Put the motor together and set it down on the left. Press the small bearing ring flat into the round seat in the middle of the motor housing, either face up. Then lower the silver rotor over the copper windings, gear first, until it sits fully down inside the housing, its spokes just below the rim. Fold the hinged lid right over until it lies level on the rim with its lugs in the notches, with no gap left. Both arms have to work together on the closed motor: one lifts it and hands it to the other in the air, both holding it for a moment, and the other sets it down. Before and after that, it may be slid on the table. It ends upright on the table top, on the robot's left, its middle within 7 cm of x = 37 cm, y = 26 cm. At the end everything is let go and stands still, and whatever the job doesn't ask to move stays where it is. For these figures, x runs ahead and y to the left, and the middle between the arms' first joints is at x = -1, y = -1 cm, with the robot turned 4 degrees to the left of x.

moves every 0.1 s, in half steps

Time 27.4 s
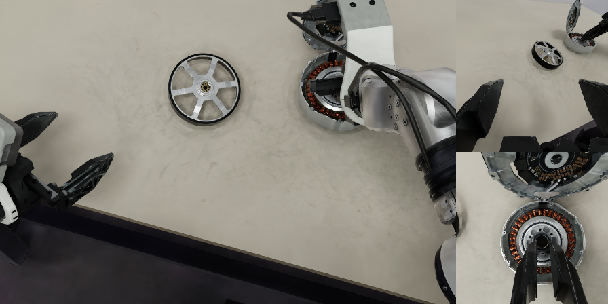C567 R535664344490582556599501515014e552617279 L464650321565530570576484437082e442637243

R502508500
R502496498
R502482498
R502472498498500498511
R500464500500500500511
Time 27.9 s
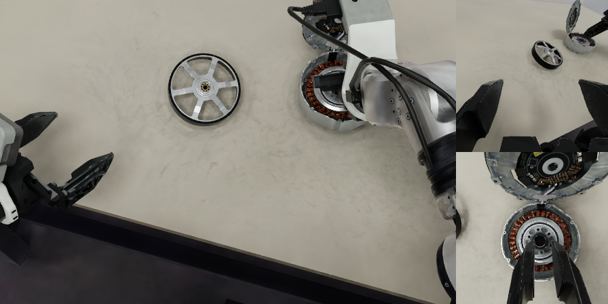C567 R536661344491583556599500515021e552616279 L464650321565530570576484437082e442637243

R498476500500500500507
R498488500
R500496500
hold
hold
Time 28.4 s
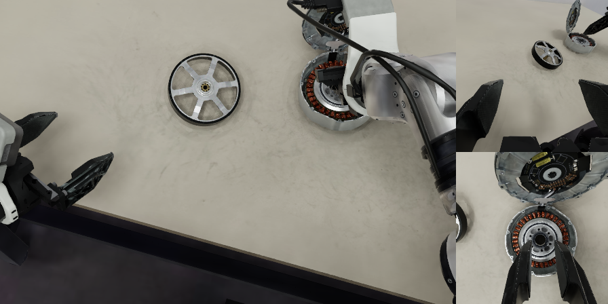C567 R535659344491583556599500516025e553615279 L464650321565530570576484437082e442637243

hold
hold
R470492499507492505500
R440486498515484507500
R430484499517482508500
R422484500519482510500
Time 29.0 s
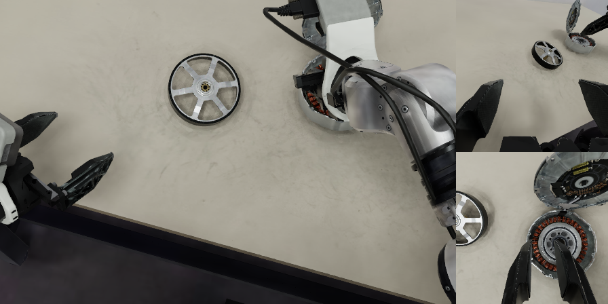C567 R527657343484578560597502523025e553618278 L464650321565530570576484437082e442637243

R417490498521480510500
R421492498519482508500
R422494500521480506500
R426498499521482506500
R430502499519482506500
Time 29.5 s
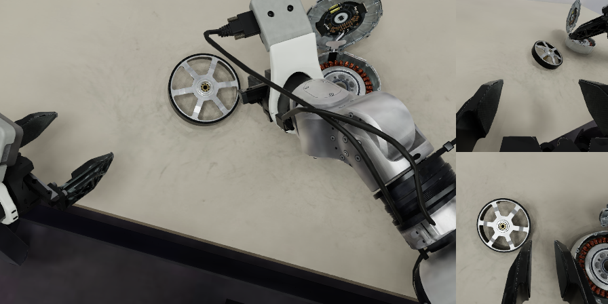C567 R510656342470568567593504537025e549622277 L464650321565530570576484437082e442637243

R452498499513488505500
R462504500511490505500
R466510499510490503500
R466512499510490503500
R470510499508492503500
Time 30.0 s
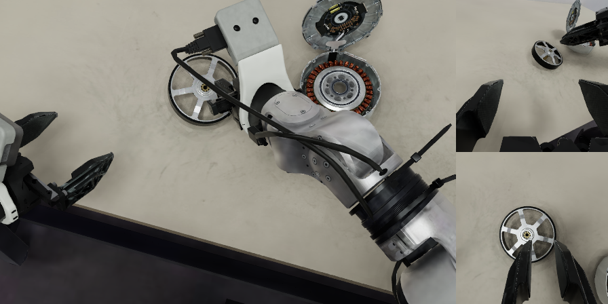C567 R501657342463562569589504545025e546624276 L464650321565530570576484437082e442637243

R478510500506496501500
R480508498506496501500
R482508498504494502500
R480508498504494502500
R480508498504494502500
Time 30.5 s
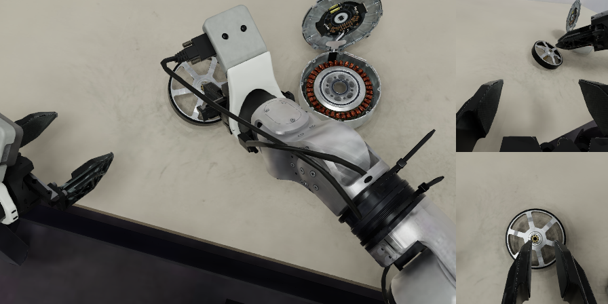C567 R498658342460559570588504548025e545625276 L464650321565530570576484437082e442637243

R486506499
R490504497
R496506498
R494504497
R496504496
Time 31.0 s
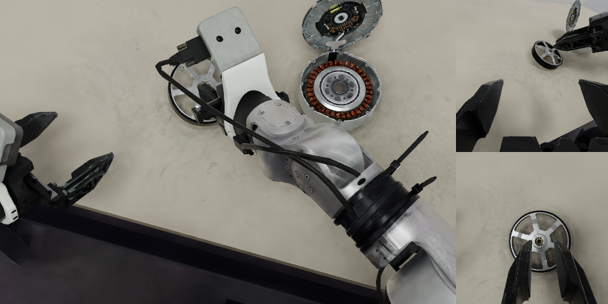C567 R497659342459558570587503549025e544625276 L464650321565530570576484437082e442637243

R496504496
R494502499
R496500500
hold
hold
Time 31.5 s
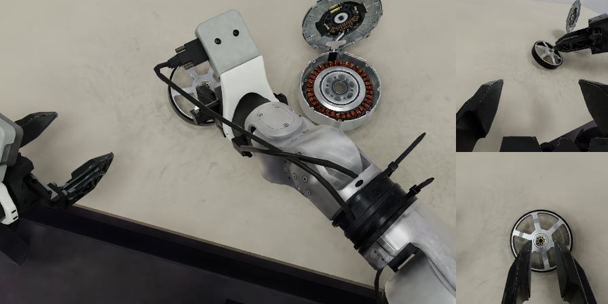C567 R496659342458558570587503549025e544626276 L464650321565530570576484437082e442637243

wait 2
R498506502
R496512502
R496516504
R496514504502500498500
R498512504
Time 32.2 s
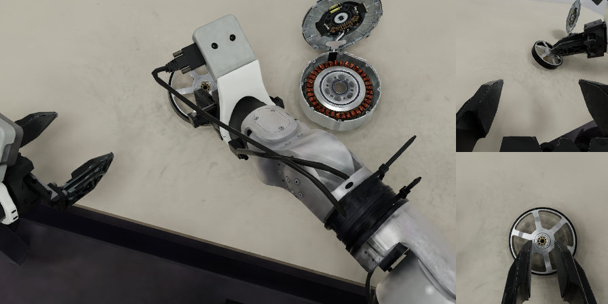C567 R496662342459558570587503549025e542626275 L464650321565530570576484437082e442637243

R500510504
R500510504
R498510504
R498506502
R500504500
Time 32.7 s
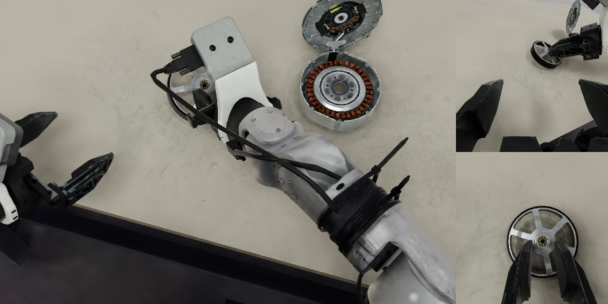C567 R495663343459557571587503549025e540626275 L464650321565530570576484437082e442637243

R502504498
R502504498
R500504498
R500504498
R502504498
R502504498
R500504498
R500504498
R502504498
R502504498
hold
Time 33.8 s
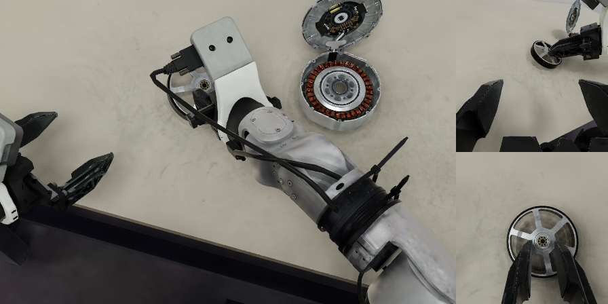C567 R495663343459557571587502549025e540626275 L464650321565530570576484437082e442637243

R500502498500500500475
R500502498500500500475
R500502498500500500487
R500502498498500500488
R500502498498500500488
R500494500
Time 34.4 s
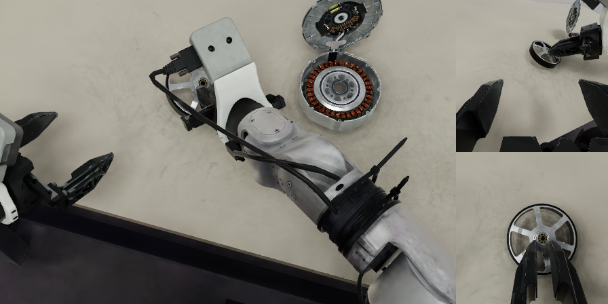C567 R495663343459557571587502549014e540626275 L464650321565530570576484437082e442637243

R502486500
R500478500
R500470502
R499472506
R497472510507502505490
